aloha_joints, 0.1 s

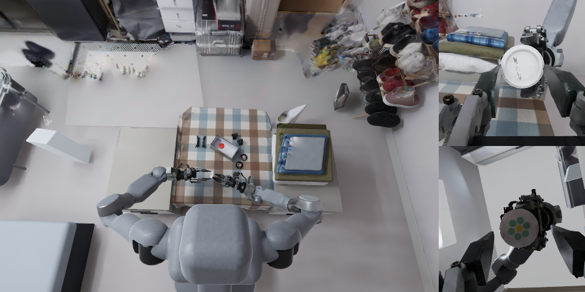R joints -31 49 -66 72 127 -17 -66, 334 19 267, 29 93 23, -9 27 -96, 62. L joints 32 -42 44 -73 -61 -40 61, 339 48 274, 3 -100 1, -100 -3 8, 43. Camera 63 1 1528, 34 0 -94, 3 -100 1
[0.564, -0.726, 0.769, -1.273, -1.070, -0.692, 1.067, 0.49, -0.540, 0.851, -1.146, 1.255, 2.223, -0.302, -1.155, 0.70]

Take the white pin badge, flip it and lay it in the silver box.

[0.564, -0.726, 0.769, -1.273, -1.070, -0.692, 1.067, 0.35, -0.535, 0.858, -1.141, 1.264, 2.226, -0.297, -1.145, 0.71]
